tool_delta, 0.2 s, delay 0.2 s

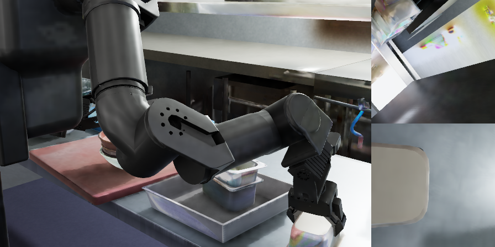R 276 484 872, 24 88 40, 86 0 -51, 72. L -93 290 1222, 96 -25 -13, -28 -79 -54, 45. Camera 533, 0 29 96, 100 0 0

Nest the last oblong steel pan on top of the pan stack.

R517493471504502499473 L500500500500500500501
